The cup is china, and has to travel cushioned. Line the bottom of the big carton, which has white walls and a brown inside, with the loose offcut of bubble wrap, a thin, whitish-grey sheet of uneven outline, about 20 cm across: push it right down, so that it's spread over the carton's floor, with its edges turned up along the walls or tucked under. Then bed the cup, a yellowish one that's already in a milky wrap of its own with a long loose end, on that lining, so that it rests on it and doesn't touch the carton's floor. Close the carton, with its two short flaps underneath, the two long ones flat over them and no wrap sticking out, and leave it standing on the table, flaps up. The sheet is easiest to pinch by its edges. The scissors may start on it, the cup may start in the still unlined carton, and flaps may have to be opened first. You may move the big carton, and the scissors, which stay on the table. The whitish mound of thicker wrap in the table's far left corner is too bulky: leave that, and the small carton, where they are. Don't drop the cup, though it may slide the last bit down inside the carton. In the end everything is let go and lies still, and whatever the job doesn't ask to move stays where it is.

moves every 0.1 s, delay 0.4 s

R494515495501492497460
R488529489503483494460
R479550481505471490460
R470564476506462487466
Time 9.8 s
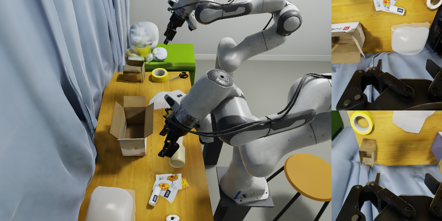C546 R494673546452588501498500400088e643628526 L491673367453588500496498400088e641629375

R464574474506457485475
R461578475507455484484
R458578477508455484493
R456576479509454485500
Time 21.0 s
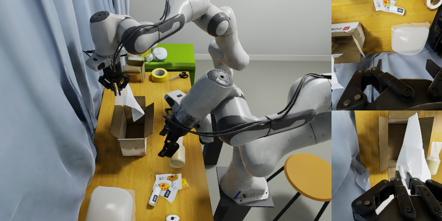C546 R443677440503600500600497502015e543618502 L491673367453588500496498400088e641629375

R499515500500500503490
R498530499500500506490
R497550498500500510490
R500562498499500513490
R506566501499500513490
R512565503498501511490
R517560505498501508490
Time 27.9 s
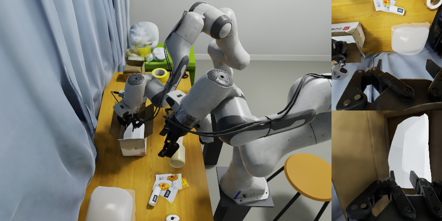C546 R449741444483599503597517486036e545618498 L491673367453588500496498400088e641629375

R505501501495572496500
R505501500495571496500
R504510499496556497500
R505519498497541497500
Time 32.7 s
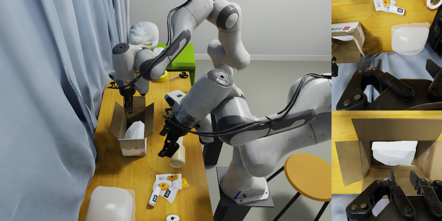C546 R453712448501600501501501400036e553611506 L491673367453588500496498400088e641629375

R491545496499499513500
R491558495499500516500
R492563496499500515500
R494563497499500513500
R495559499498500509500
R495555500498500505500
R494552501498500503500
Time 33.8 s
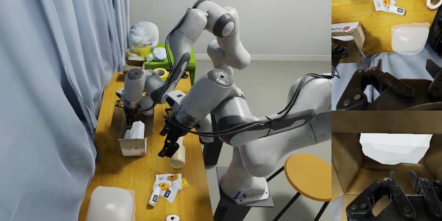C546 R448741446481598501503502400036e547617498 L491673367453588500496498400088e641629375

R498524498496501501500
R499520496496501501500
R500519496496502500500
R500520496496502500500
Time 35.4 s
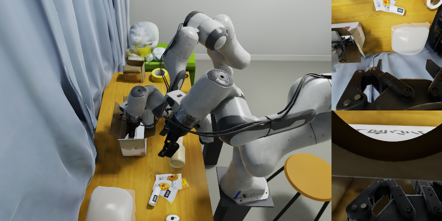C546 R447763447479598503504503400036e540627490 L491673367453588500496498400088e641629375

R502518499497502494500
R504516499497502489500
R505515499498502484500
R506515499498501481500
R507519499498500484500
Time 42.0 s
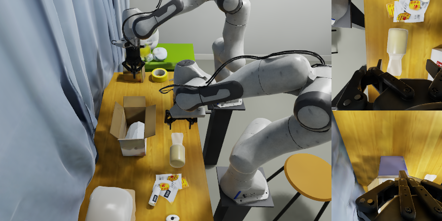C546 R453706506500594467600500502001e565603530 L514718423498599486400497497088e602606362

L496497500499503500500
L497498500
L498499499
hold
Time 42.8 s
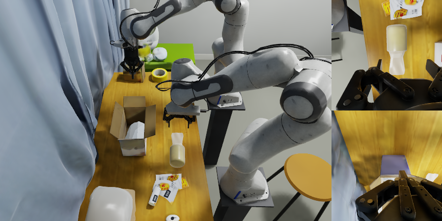C546 R451707505501594466600500502001e563604529 L512720427499599483400500506088e595604366

hold
hold
hold
hold
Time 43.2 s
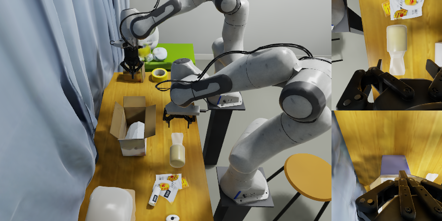C546 R451707505501594466600500502001e563604529 L512720426499598482400500506088e595603367

hold
hold
hold
hold
hold
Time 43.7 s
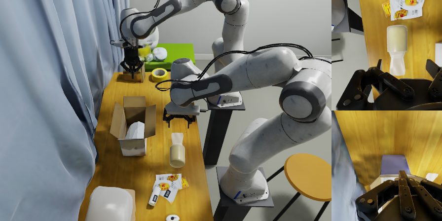C546 R451706505501594466600500502001e564604529 L512720426499598482400501506088e595603367

L500515501496500501500
L499530502493499501500
L498554504487498501500
L497573507484497501500
L497578506485497501500
L497575505488497500500
L497565501494497500500
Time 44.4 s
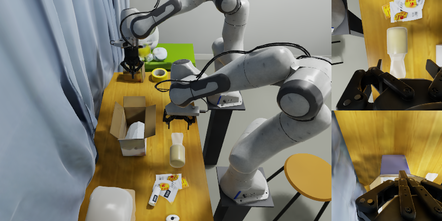C546 R451706505501594466600500502001e564604529 L512723425499598478400501507088e592603370

L496556497498497501500
L497543496
L499534497501498502500
L500528498502498502500
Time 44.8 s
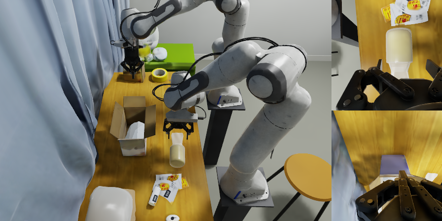C546 R452706505501594466600500502001e564604529 L512743424499593463400501506088e576602384

L501525498502498502500
L502525497502498501500
L503526496502498501500
L503520498503499501500
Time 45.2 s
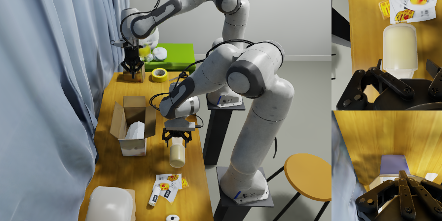C546 R452706505501594466600500502001e564604529 L511756421500592460400502505088e564604391

L503515501503499502500
L502511501503499502500
L502511501503499502500
L502511501503498502500
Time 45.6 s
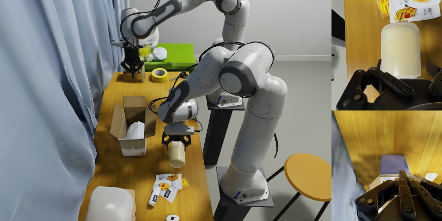C546 R452706505501594466600500502001e564604529 L510761419500592460400502504088e560606394

L501511501503498502500
L501511501503498502500
L501511501503498502500
L503509501503498502500
L505506501503498502500
L504510501503498502500
L504513501503498502500
L504513501503498502500
L504513501503498502500
L504513501503498502500
L504513501503498501500
L504513501503498501500
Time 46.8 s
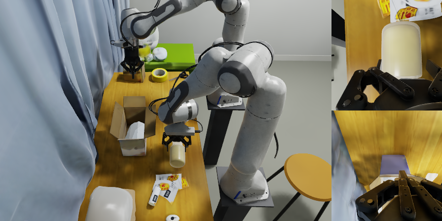C546 R451706505501594466600500502001e564604529 L511761419500592460400502504088e559606394

L503513501503498501500
L503513501503498501500
L503513501503498501500
L504506501503498501500
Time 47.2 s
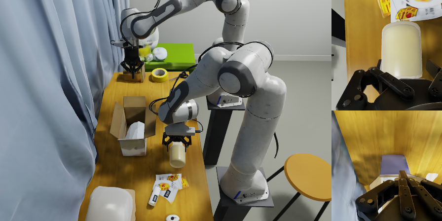C546 R451706505501594466600500502001e564604529 L511762419500592460400501504088e559606394

L504499501503498501500
L504493501503498501500
L504487501503498501500
L504488501503498501500
L506490501
L508493500
L509495500
L509500500
L509505500
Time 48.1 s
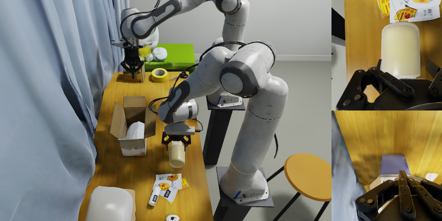C546 R451706505501594466600500502001e564604529 L510760419499592461400500503088e560606393

L508509500
L507513501
L505516502
L504519503
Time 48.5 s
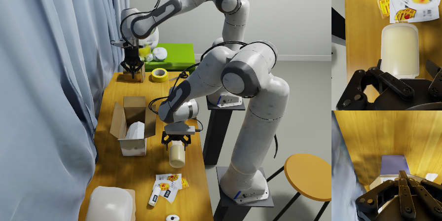C546 R451706505501594466600500502001e564604529 L510759419499592461400500502088e561605393

L502517503
L502514504
L501510504
L500507504
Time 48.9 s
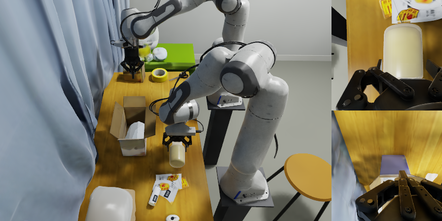C546 R451706505501594466600500502001e564604529 L511761418500592461400501503088e560606393

L499506504502499502500
L499505504502499502500
L500505503
L501504502
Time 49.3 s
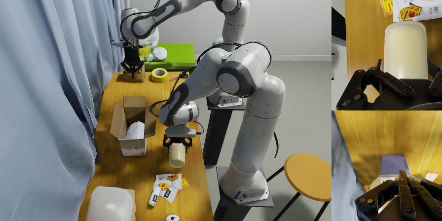C546 R451706505501594466600500502001e564604529 L512763418501592461400502503088e558606394

L501503501
hold
hold
hold
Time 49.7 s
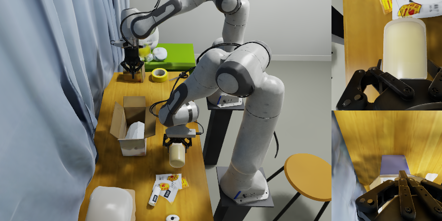C546 R451706505501594466600500502001e564604529 L512764419500592462400501503088e557607395

hold
hold
hold
hold
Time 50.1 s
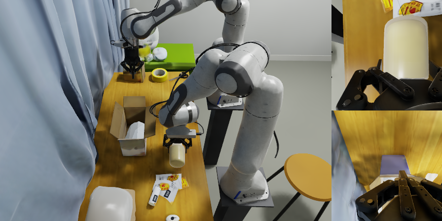C546 R451706505501594466600500502001e564604529 L512765419500593462400500502088e557607395

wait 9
L500499499500500500460
L500499499500500500460
L500499499500500500460
L500499499500500500460
L500499499500500500460
L500499499500500500460
hold
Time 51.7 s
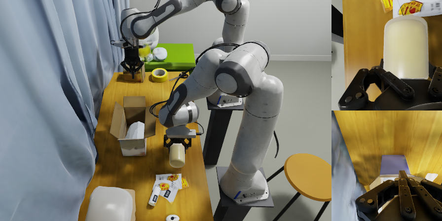C546 R451706505501594466600500502001e564604529 L512765419500593462400500502079e557607395

hold
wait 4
L500486501
L500473501
L500457501
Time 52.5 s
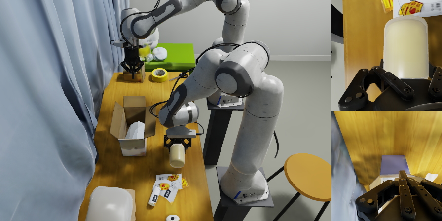C546 R451706505501594466600500502001e564604529 L512765419500593462400500502079e557607395

L502445500
L504431500
L506422500
L507416501
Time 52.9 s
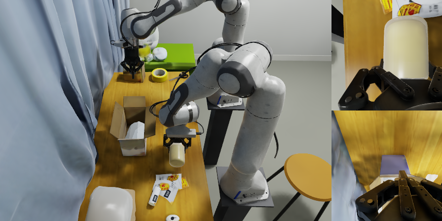C546 R451706505501594466600500502001e564604529 L511762419499593463400500502079e560606393

L508413502
L506412505
L504413506
L494417511
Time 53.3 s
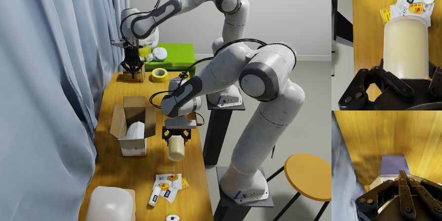C546 R451706505501594466600500502001e564604529 L510745418499593462400500501079e574602384

L484421515501502498490
L465436523507501497490
L450450529513500496490
L436470532516499495490
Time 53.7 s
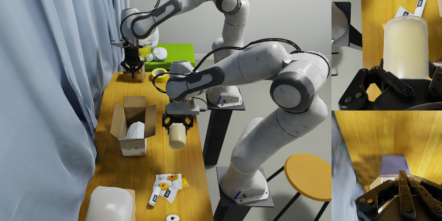C546 R451706505501594466600500502001e564604529 L510723418498592462400498501079e591602374

L428485534516498494490
L421497538516499495490
L417504542515499495490
L416507543515499495490
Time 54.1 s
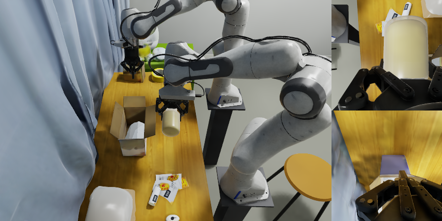C546 R451706505501594466600500502001e564604529 L503702421495595468400495502079e595603370

L416507543515499496490
L425514538512500496490
L435521534508501497490
L448528529504501497490
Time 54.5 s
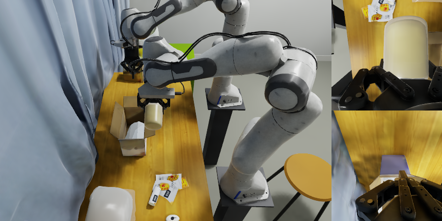C546 R451706505501594466600500502001e564604529 L481697429497599487400497499079e582602376

L458533527502501497490
L470525522502501498490
L480516518
L486508514
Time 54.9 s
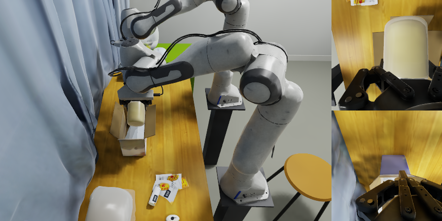C546 R451706505501594466600500502001e564604529 L462700436498600498400498498079e567603384

L490503512
L492502511
L493503511
L494505509
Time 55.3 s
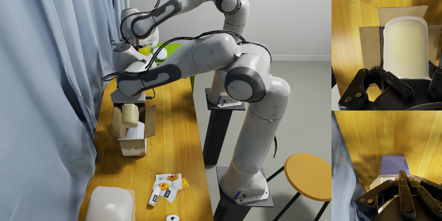C546 R451706505501594466600500502001e564604529 L455706439499600498400499498079e559605388

L495505506
L498504504
L500501502
L502499501
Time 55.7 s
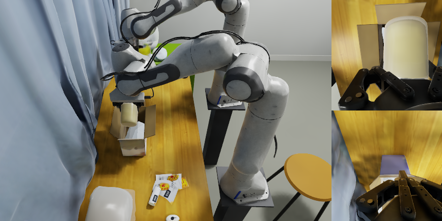C546 R451706505501594466600500502001e564604529 L454706441499600500400499498079e558605389

L503497500
L504497499
L504498498
L503499498
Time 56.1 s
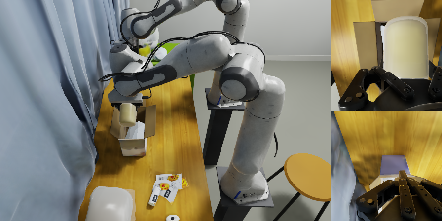C546 R451706505501594466600500502001e564604529 L452707442499600500400499499079e555606390

L503499498
L502498498
L502498499
L502498499
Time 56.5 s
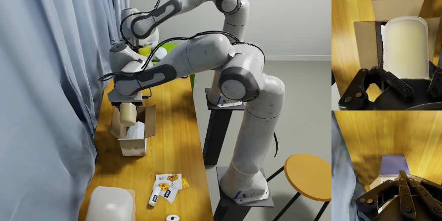C546 R451706505501594466600500502001e564604529 L452707442500600500400500499079e555606390

L502499499
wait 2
L501502499
L501502499
hold
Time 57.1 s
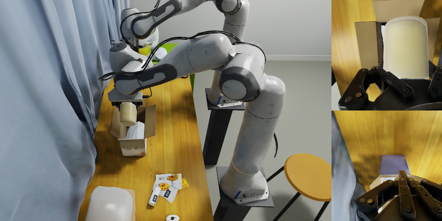C546 R451706505501594466600500502001e564604529 L452706442500600500400500499079e556606390

hold
hold
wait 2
L500513501
L500527502
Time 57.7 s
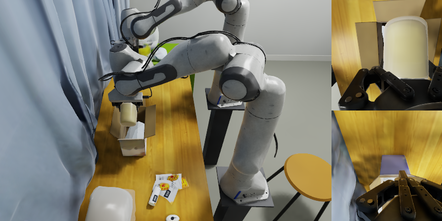C546 R451706505501594466600500502001e564604529 L453707442500600500400500499079e556606390

L500544504500499500490
L499556506
L497559506
L496556507
L495549506
L494543505
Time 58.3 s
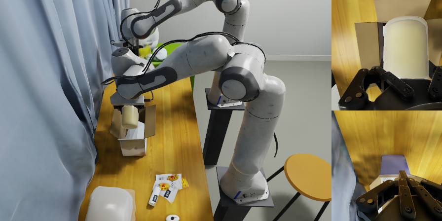C546 R451706505501594466600500502001e564604529 L454713442501600500400501499079e555607391

L494540504
L494539504
L494534504
L494530504
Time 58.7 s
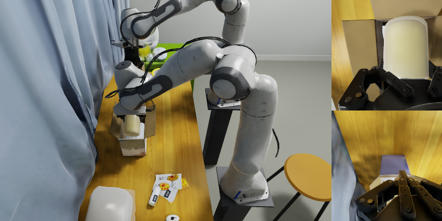C546 R451706505501594466600500502001e564604529 L455729442501600499400501499079e549609394

L495526504
L495524503
L495518503
L495513503
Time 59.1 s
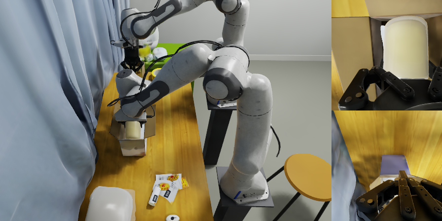C546 R451706505501594466600500502001e564604529 L455739443501600499400501499079e545612396

L495508503
L495506504
L496506504501498501514
L496506504501498501507
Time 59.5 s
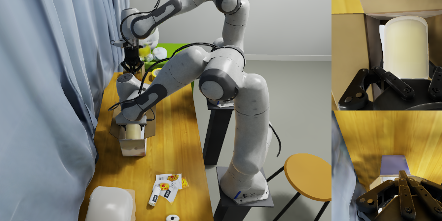C546 R451706505501594466600500502001e564604529 L455744443501600499400501499079e543613397

L496506503500498501507
L498505502
L499505501
L500504500
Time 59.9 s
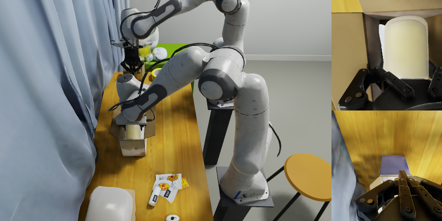C546 R451706505501594466600500502001e564604529 L454744443501600500400501499081e542614397

L500503500
hold
hold
hold
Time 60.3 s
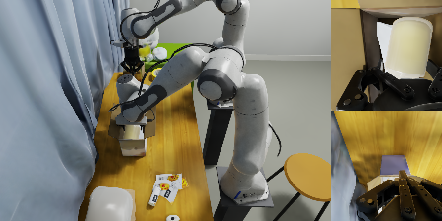C546 R451706505501594466600500502001e564604529 L454745443500600500400500497086e542614398

hold
hold
hold
L501489500
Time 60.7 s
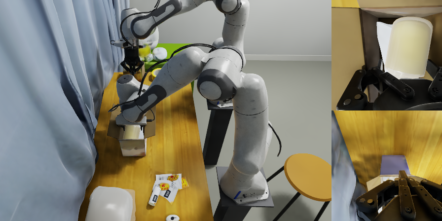C546 R451706505501594466600500502001e564604529 L453745444500600500400500497086e542614398

L500477500
L500464499
L500453498
L502442496500500500460
L503436495500500501460
L503428494500500501460
L504423494500500501460
